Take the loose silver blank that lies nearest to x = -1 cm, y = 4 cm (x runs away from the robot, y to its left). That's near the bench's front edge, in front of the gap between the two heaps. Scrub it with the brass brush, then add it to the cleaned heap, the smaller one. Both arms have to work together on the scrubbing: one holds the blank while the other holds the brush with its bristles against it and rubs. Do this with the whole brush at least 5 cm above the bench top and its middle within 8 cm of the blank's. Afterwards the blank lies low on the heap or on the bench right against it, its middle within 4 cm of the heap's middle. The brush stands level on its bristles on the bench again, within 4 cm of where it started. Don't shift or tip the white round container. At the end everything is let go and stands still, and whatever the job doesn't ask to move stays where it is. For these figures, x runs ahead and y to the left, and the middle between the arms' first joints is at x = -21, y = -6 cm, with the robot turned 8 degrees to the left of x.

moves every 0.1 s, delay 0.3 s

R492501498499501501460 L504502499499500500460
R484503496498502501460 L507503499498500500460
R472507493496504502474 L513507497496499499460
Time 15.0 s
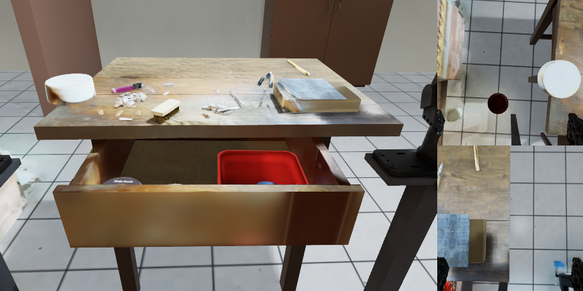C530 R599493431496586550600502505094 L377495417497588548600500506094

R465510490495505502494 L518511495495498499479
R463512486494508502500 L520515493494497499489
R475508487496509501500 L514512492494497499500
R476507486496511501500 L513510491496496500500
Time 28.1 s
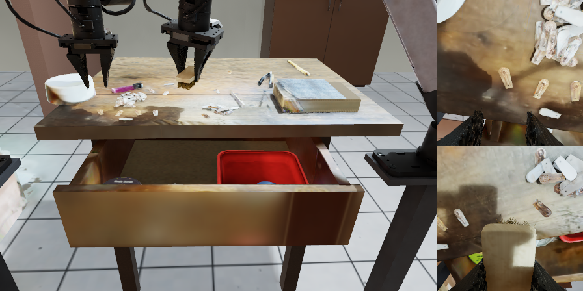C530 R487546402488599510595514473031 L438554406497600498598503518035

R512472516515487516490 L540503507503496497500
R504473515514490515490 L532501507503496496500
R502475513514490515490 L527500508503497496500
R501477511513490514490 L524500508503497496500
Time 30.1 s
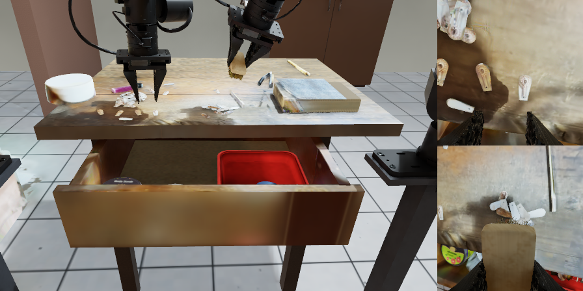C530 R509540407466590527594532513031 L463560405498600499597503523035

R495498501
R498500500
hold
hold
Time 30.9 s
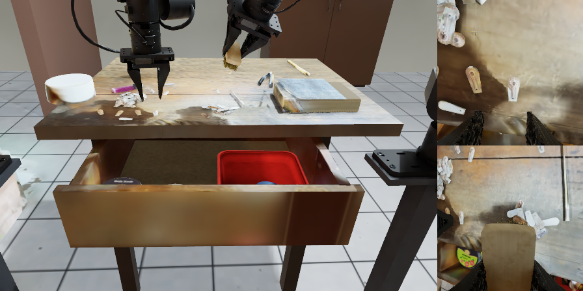C530 R506536408459586530591538515031 L464560406500600500597500523035

L503512504500501500500
L502516504
L501517502500502501500
L500515501
L498515499500503501500
L496515498499503502500
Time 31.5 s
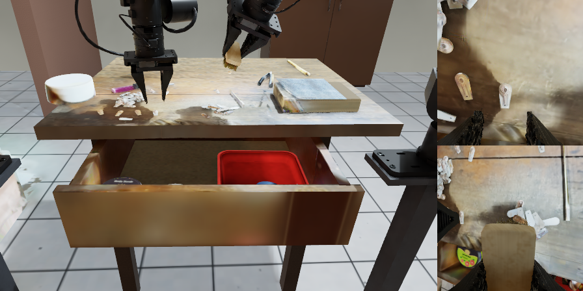C530 R506536408459586530591538516031 L466561407500600501597500523035

L494517497499503502500
L493517495498502503500
L492517494498502503500
L492515495498502503500
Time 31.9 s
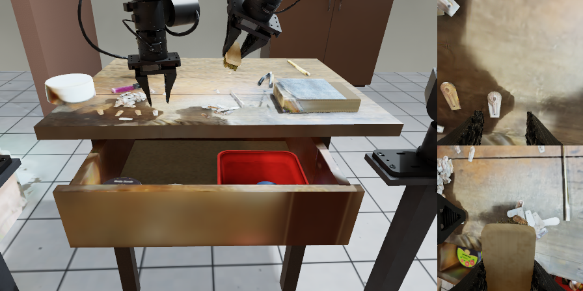C530 R506536408459586530591538516031 L468564408502600502598497522035

L491513494498502503500
L491512494498501503500
L492511494498501503500
L492511494498501503500
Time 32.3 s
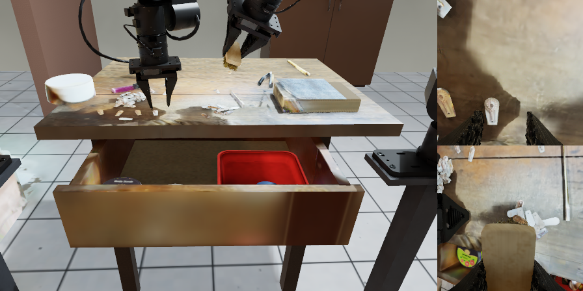C530 R506536408459586530591538516031 L468565409503600502598497521035

L492510494498501503500
L492509495498501503500
L495505497
L498502499
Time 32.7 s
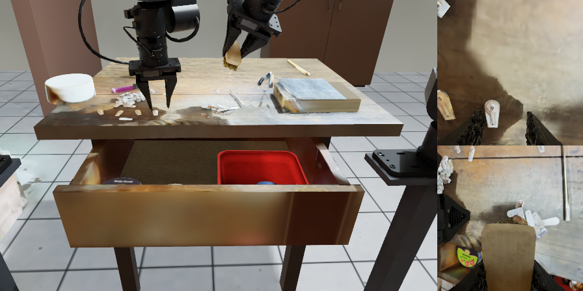C530 R506536408459586530591538516031 L467567408502600502598497521035

hold
hold
L499501499500501501473
L499501499500501501473
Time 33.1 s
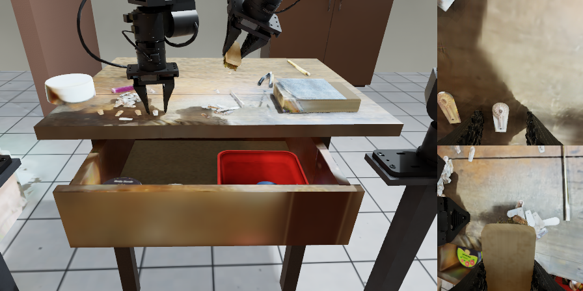C530 R506536408459586530591539516031 L466568407501600501598499521035

L499501500500500500487
hold
hold
hold
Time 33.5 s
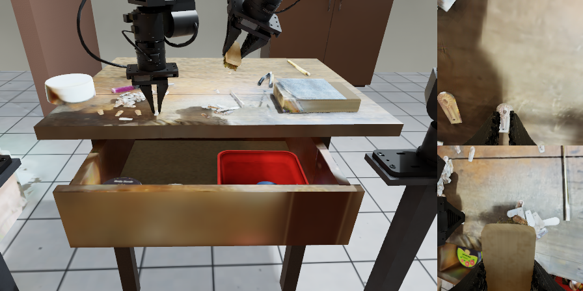C530 R506536408459586530591539516031 L466568407500600501598500520010

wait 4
R500500500501498501490 L500494499501500499500
R500500500503496503490 L500487500502500498500
R499499501507492505490 L500474500504500496500
R494496502510488509490 L500461501505500494500
R488492504513486512490 L501458501508503492500
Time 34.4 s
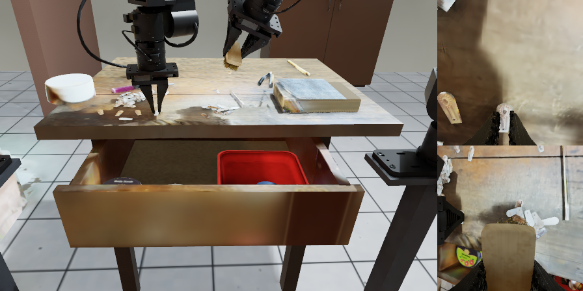C530 R507536408459586530591538516031 L466568407500600501598500520010

R485489506515485513490 L501460502509505491500
R480486507516484514490 L500465501512510490500
R477484508516483515490 L502469504515514488500
R475483508516483515490 L506467507519517486500
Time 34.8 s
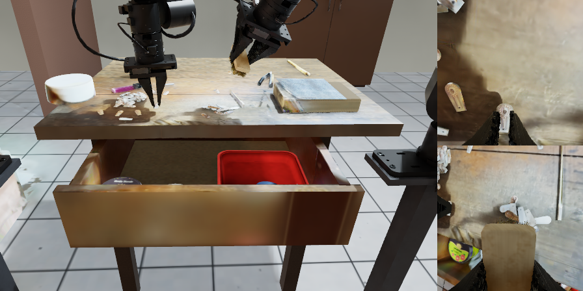C530 R510538407455584530589539525031 L466564407503600503598496520010

R474482507516483515490 L510463511522519484500
R473481506516482516490 L514462515524519482500
R473480506517482516490 L514462516525520482500
R473480506517482516490 L515462517525520482500
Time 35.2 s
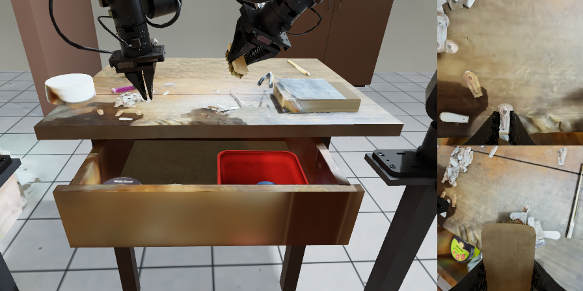C530 R508539407443575532580542544031 L463559405512599510599487506010

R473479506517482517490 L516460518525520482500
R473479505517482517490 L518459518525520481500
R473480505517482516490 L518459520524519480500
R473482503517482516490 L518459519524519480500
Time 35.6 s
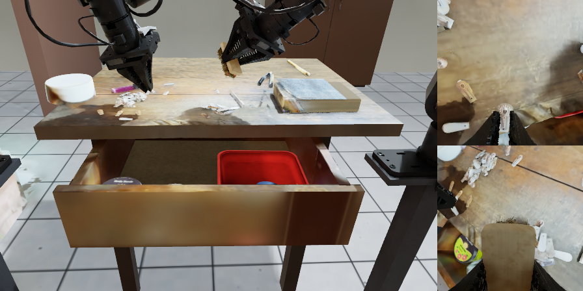C530 R504538408432566530568542560031 L464554405528593523595476483010

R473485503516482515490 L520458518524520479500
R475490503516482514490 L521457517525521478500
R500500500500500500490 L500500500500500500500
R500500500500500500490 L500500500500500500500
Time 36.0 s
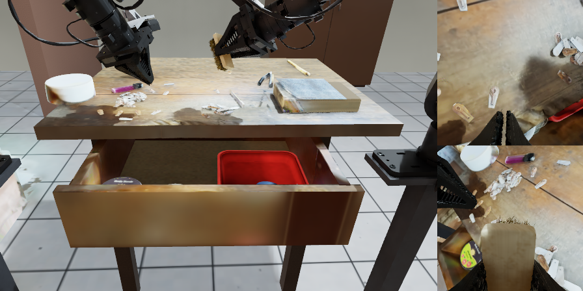C530 R500535409420554527553540575031 L465550407543585531587470462006

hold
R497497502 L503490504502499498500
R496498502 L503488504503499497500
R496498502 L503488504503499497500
